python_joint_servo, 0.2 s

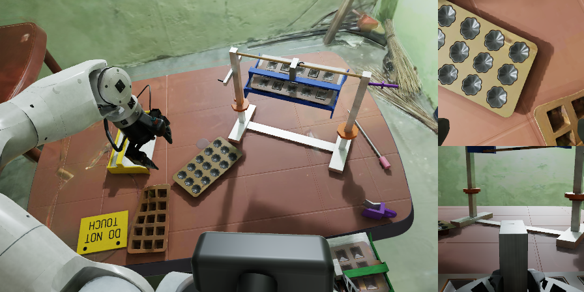R joints 11 71 -98 -120 -7 -48 -13, 146 -154 94, 97 23 -4, 23 -97 0, 14. L joints -47 -43 67 -90 -45 -5 -64, 416 281 184, -6 -22 -97, -96 28 0, 82. Camera -4 -11 851, 54 17 -82, 9 -99 -14
right.servo_j([0.196, 1.238, -1.703, -2.099, -0.122, -0.840, -0.231])
right.gripper.move(0.014)
left.servo_j([-0.822, -0.744, 1.171, -1.576, -0.782, -0.082, -1.120])
left.gripper.move(0.082)

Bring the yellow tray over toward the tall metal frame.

right.servo_j([0.241, 1.214, -1.723, -2.120, -0.091, -0.788, -0.235])
right.gripper.move(0.000)
left.servo_j([-0.822, -0.743, 1.171, -1.576, -0.782, -0.082, -1.121])
